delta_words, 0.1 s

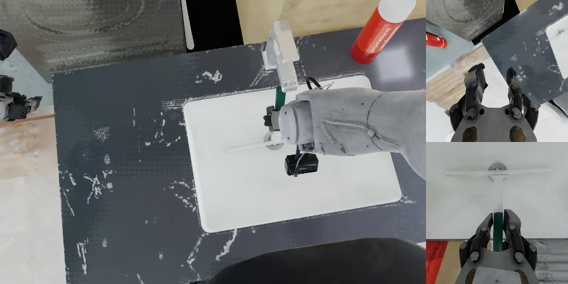R 155 968 333, -8 94 34, -99 -2 -16, 22. L -340 729 289, 18 86 47, 94 -1 -35, 44. Camera 928, 0 96 27, 100 0 0

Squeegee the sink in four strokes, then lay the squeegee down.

R right 2 up 9 near 13 tipaway 0 close 22 L right 0 open 1
